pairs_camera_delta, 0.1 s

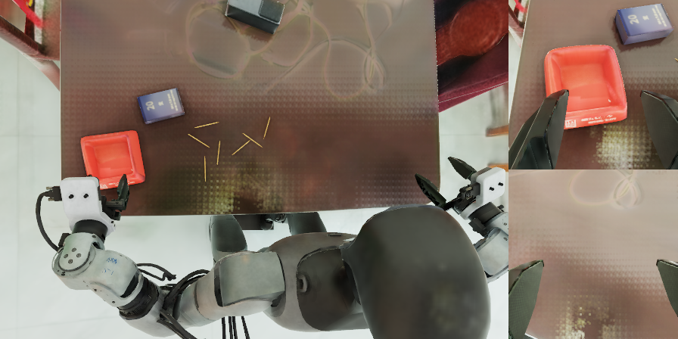R 376 1 643, -43 -71 55, 90 -38 21, 82. L -270 18 572, -9 -71 69, 99 -1 12, 55. Camera 728, 20 -5 -98

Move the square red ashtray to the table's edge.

L: position x=-44 y=+6 z=+10 rotation rx=-1.0 ry=-0.4 rz=-9.3 grip=-10
